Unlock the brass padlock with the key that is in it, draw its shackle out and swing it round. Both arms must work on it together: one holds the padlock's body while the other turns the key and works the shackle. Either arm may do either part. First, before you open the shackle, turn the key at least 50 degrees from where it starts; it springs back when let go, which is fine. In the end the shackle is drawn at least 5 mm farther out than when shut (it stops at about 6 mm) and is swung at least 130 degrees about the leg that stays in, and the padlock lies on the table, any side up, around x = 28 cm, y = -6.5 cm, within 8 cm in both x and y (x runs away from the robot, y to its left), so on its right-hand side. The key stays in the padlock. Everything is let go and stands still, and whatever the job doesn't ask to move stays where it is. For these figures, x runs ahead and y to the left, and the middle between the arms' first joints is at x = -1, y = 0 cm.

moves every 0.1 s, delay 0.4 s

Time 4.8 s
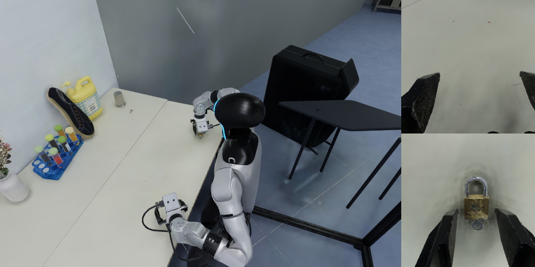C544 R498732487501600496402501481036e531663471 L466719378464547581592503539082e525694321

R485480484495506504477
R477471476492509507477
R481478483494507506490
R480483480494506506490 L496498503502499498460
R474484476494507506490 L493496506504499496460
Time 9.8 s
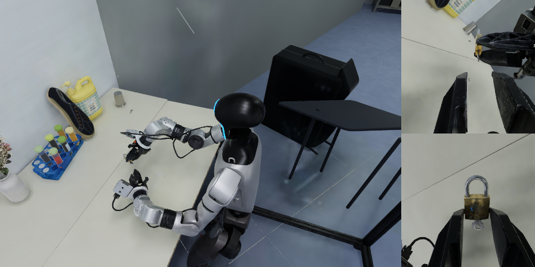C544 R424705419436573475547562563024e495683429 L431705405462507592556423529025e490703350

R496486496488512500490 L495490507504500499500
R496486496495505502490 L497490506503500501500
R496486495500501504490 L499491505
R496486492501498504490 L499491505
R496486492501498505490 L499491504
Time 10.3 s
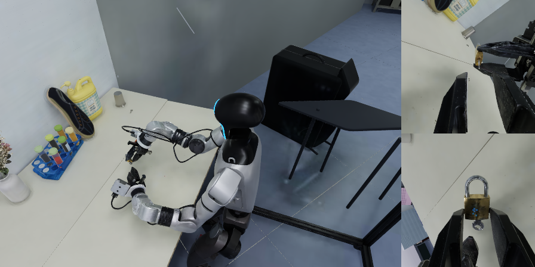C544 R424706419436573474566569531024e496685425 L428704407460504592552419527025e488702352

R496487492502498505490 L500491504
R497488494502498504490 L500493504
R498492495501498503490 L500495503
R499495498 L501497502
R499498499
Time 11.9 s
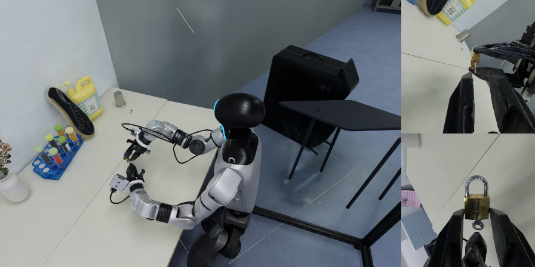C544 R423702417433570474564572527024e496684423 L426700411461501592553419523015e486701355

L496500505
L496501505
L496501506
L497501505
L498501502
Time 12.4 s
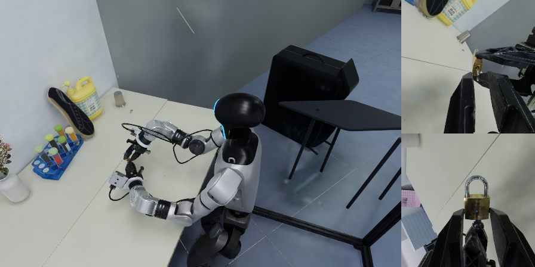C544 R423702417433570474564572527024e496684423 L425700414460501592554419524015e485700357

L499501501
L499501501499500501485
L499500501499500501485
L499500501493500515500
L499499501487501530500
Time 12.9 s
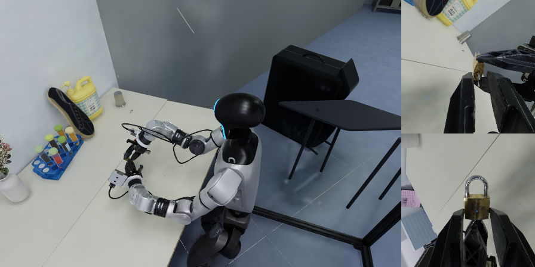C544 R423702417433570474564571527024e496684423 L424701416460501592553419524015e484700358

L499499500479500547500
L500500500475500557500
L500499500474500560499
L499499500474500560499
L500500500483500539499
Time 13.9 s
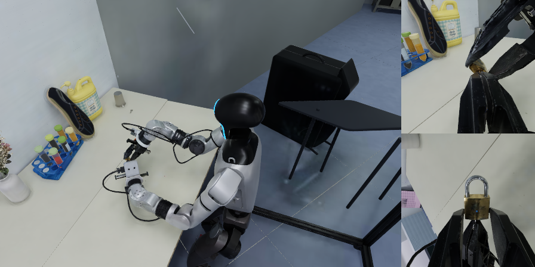C544 R423702418433570474565571527024e496684423 L424701416461502592592510538002e485700354

L499499499500499501517
L500499499500500500517
L505500488497500506518
L509500479495500510508
L510498476495500513500
R505504500499495498490 L507495484494502513500
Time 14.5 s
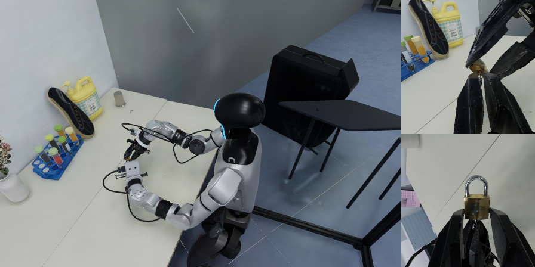C544 R423702417433570474564572527024e496684423 L424700416461502592591514539016e486700353

R509507499499490498490 L504496489492503512500
R511508498499488498490 L502498492492503511500
R509506498499490499490 L502500495494502508500
R506505499511481505490 L503501495492503509500
R503503500523471513490 L502503492489504510500
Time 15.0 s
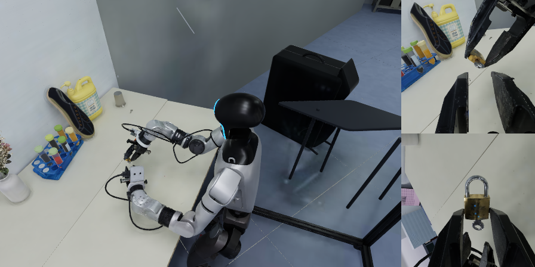C544 R424703417435570472564571529024e496684424 L427701409462503592589529536023e488701348

R502502499525471514490 L502502492490503510500
R502503496529467515490 L503500494490504511500
R501502497532464517490 L504500493489504512500
R502503501527470514490 L504500494491503511500
R503506500530467514490 L502498497488505529500
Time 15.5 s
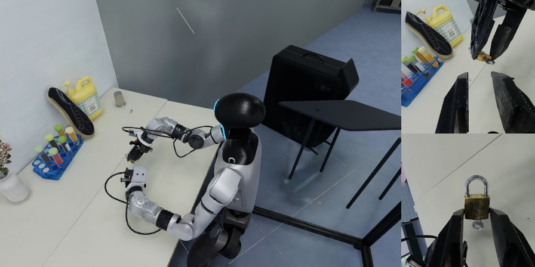C544 R426704417438570465547569556024e495683431 L428700407466509593585546526023e487700345

R501502501534462519490 L500500497483507546500
R499499504541456524490 L499502497478509559500
R500500501542453525490 L502504498477510561500
R498499501543453525490 L502505498477511561500
R498498500542452526490 L501506497477510561500
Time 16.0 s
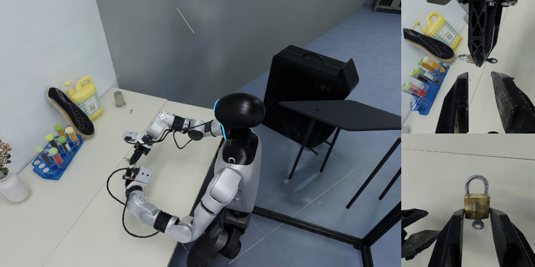C544 R426705416440571464485535593024e495676440 L429699405467515593562578509023e485697342

R497496500542452527490 L499505496477510562500
R496494501541452527490 L499501498477510564500
R496492500541452527490 L497500497485505542500
R495492501541452528490 L497499497494502520500
R495492504526470519490 L496497497500499505500
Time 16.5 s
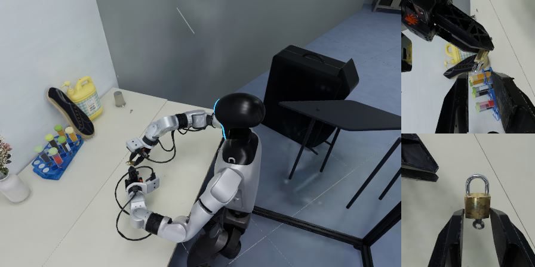C544 R428707416441572464428473564024e496671447 L430700405469516594481595477023e482692339

R495492504512487510490 L495497495
R494490505502499505490 L494497495
R492488506500502504490 L495497495
R492488505499502504490 L495497496
R492488505499502504490 L496498497
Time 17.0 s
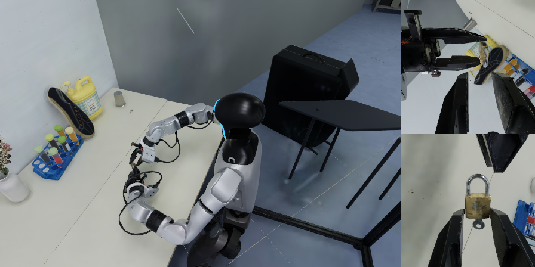C544 R428708415443573463426435486024e498667451 L431701406470517594439572467023e482690337

R494489504499502503490 L497499498
R496493503
R498496502
R499498501
hold
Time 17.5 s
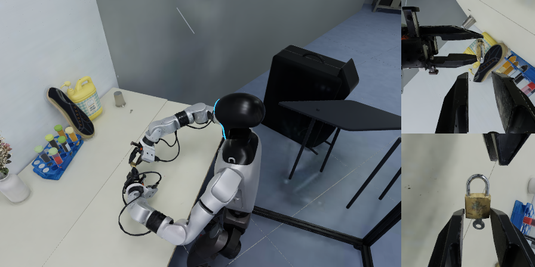C544 R427706416441572463427433485024e498667451 L430701405468517593439572466023e482690337

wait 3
L499500508500500500492
L497501514500500500492
L497503516500500500495
L498506512
L498506509
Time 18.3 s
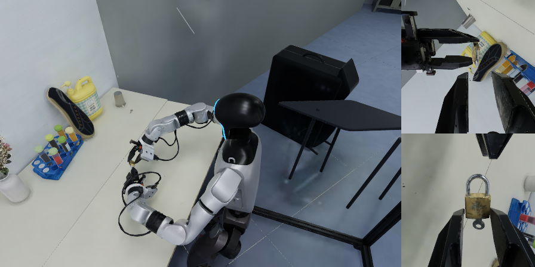C544 R427705416440571464428432486024e498667451 L430701405468516593439572466022e482690337

L499504509
L500504506e497496500
L501504504e497495497
L502503503500500500484
L502501504500500500484
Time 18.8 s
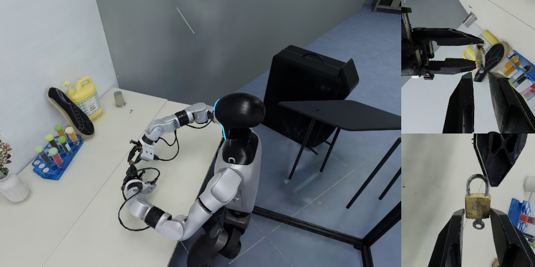C544 R427705416440571464428432486024e498667451 L428701409467515593439572467016e480691340

L502500502
L502501500
L503500497
L504500494
L503500495
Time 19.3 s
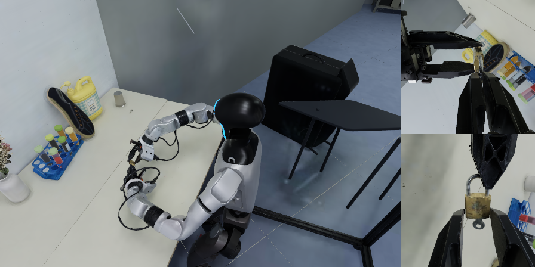C544 R427705416440571464428432486024e498667451 L428701410467516593439572466003e480689340

L503500496
L503500496
L503500496503500492497
L502500498505498484497
L501500499512495464497
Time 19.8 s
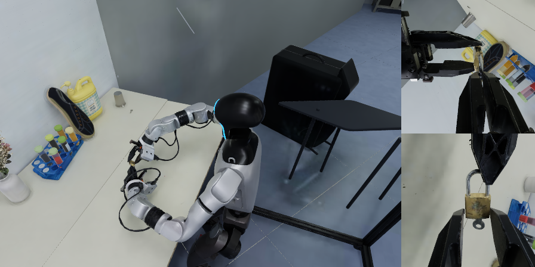C544 R427705416440571463428432486024e498667451 L428701409467516593439571466003e480689339

R499501502 L501500500518493449497
R499501502 L501500500522491439497
L502500499523491437497e504509507
L502500498523491437497e508512504
L503500499524492436498
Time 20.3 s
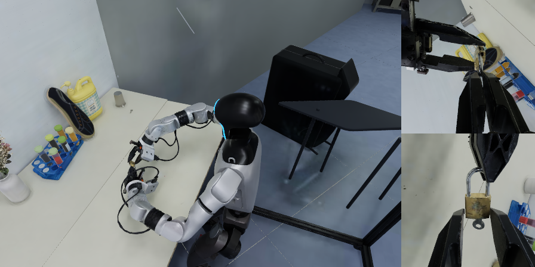C544 R427705415440571463428432485024e498667451 L429701408466516593462588471003e481690339

L502500499523491436498
L501499499523491436498
L502500499522491436498
L502500500522491436498
L503501500522492436498
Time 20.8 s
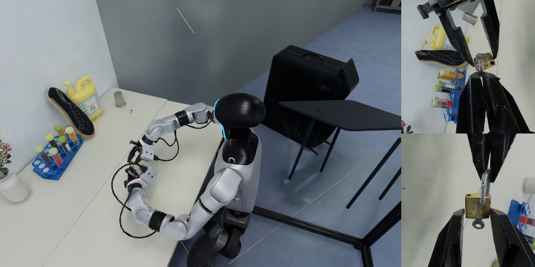C544 R427705415440571463428432485023e498667451 L428701408467515593561579509003e483695343

L503501500522492436498
L503502500514495459498
L504501500506498481498
L502501499501500496498
L502501500
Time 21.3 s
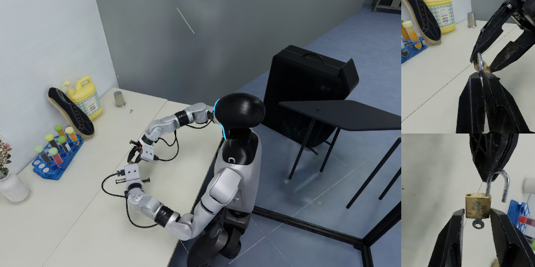C544 R426705415440571463428432486023e498667451 L428701408467515593594499534003e486699345

L502501500
hold
hold
hold
L501501500500501500518
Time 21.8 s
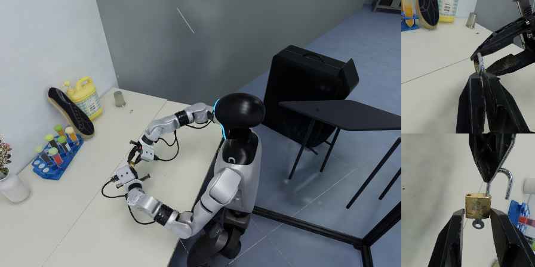C544 R427705415440571463428432485023e498667451 L428701408467515593589471536003e486699346

L501501500500501500517
L505499486499500500512
R502499491499496501490 L509496472
R502499492499497501490 L510493477
R513506501503498494490 L507490480500502508500
R524512510507499487490 L505492476497503514500
R532517516509500482490 L512494475495503518500
R533517516509500481490 L519493480495503519500
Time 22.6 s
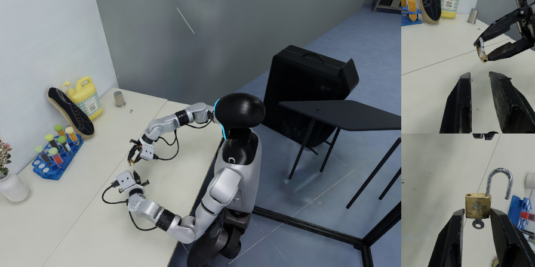C544 R426705417439571465428432487023e498667451 L431702401467517593588471537019e488699342

R532518515509500481490 L527492495495503520500
R532519515509500481490 L529491505494503521500
R531521515509500481490 L519492508496501515500
R530522516509501481490 L508495506499501508500
R529524516509501481490 L501499503
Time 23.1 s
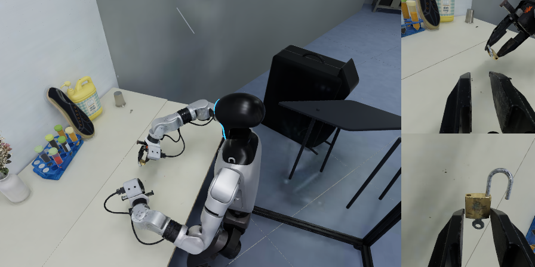C544 R439712423459587474415453478023e500666454 L438700391468516593594492534019e495699334

R528526515509501481490
R526530514510501480490 L499502500
R524533514510501480490
R515526511507501487490
R507518509504501494490
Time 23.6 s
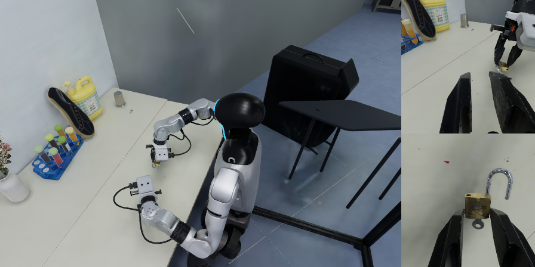C544 R451721429482597486406479473023e500666455 L443697394468514594595505531019e500700332

R503509505
R502505502
R501502502501500499514
R501502502501500499511
R501493504501500499540
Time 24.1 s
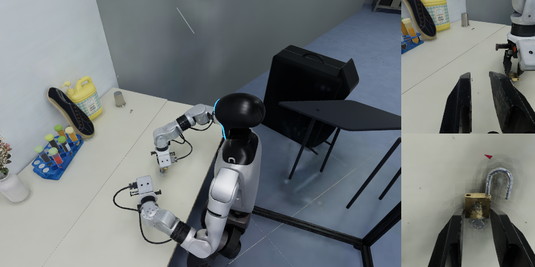C544 R457731433501600495404500473024e498669451 L443698394468515594595506532019e500700332

R500485506501500500537
R499481506500500500523
R498482504500500500506
R499485503
R500488502
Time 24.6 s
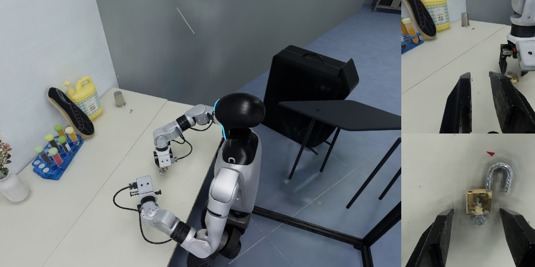C544 R457731434502600496404501473055e498669451 L443698393468515593595506532019e500700332

R500489502
R499490501
R499490501
R499490502
R499492502e500489501
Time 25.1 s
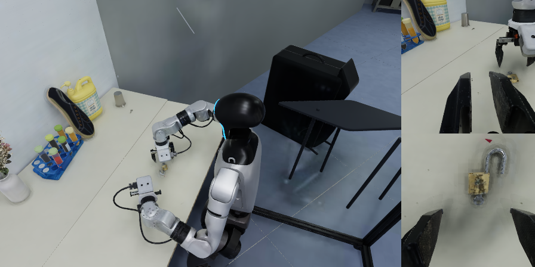C544 R457725436501600498404501473069e499666453 L443698393468515593595506532019e500700332

R500494500e499491500
R501498500
R502500501
hold
hold
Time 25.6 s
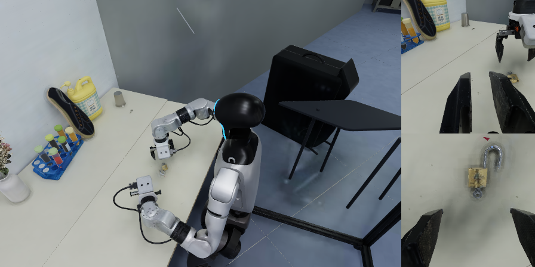C544 R456721437501600498404501472069e499663453 L443698393468515594595506532019e500700332

hold
hold
hold
hold
hold
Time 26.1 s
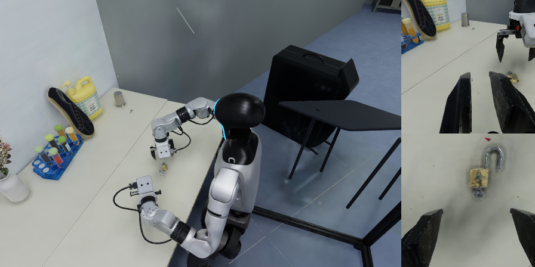C544 R457721437502600497404501473069e499662453 L443698394468515594595506532019e500700332

hold
hold
hold
hold
hold
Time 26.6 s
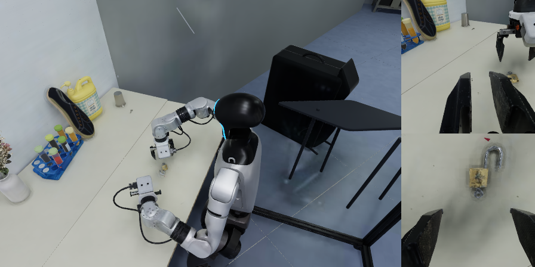C544 R457721437502600497404501473069e499662453 L443698394468515594595506532019e500700332

hold
hold
hold
hold
hold
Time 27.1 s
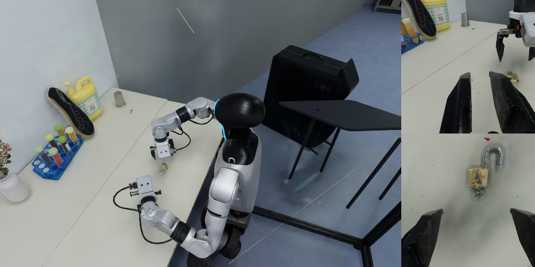C544 R457721437502600497404501473069e499662453 L443698394468515594595506532019e500700332

hold
hold
hold
hold
hold
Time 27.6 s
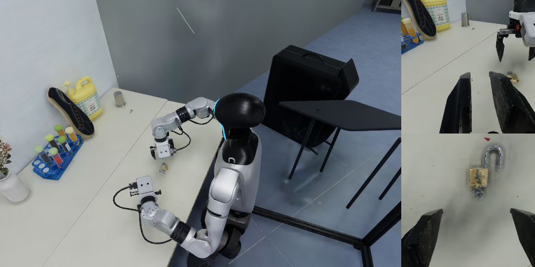C544 R457721437502600497404501473069e499662453 L443698394468515594595506532019e500700332

done
